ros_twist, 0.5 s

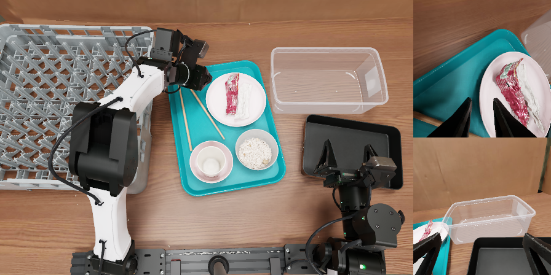R 245 -284 187, 99 -10 -5, -11 -99 -11, 94. L 508 36 71, 32 -60 -73, -51 -76 40, 27. Camera 71 36 790, 33 0 -95, -3 -100 -1

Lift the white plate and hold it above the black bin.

right_twist: {linear: {x: 0.000, y: 0.000, z: 0.000}, angular: {x: 0.00, y: 0.00, z: 0.00}}
right_gripper: {position: 0.094}
left_twist: {linear: {x: -0.003, y: -0.001, z: -0.020}, angular: {x: 0.00, y: -0.01, z: 0.06}}
left_gripper: {position: 0.026}
